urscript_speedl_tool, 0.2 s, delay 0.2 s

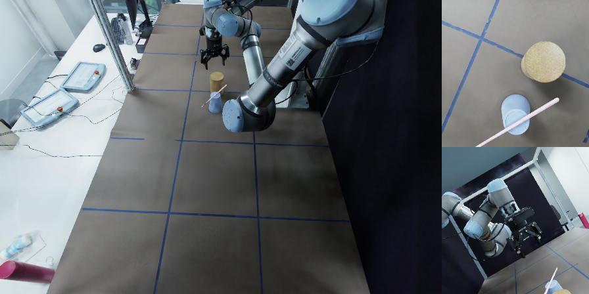R 27 663 1451, -5 0 -100, -86 50 5, 87. L -27 735 1010, 1 100 0, 93 -1 37, 88. Camera 1010, 0 82 57, 100 -1 0

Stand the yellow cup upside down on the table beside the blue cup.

halt
